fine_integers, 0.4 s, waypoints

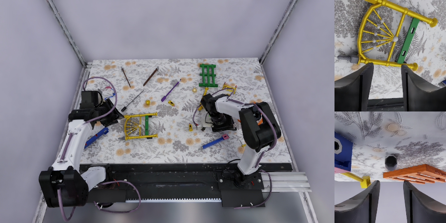R 265 -303 44, 2 -45 -89, 100 2 1, 31. L 260 256 146, 56 -24 -79, 34 -81 48, 36. Camera -180 10 949, 51 2 -86, 0 -100 -2
26504,-30292,4369,19399,19758,-4470,3060,25998,25626,14632,25647,6730,7054,3624

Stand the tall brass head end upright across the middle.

26451,-30312,4384,19440,19798,-4501,3136,23673,23072,10700,23267,13804,1574,3567
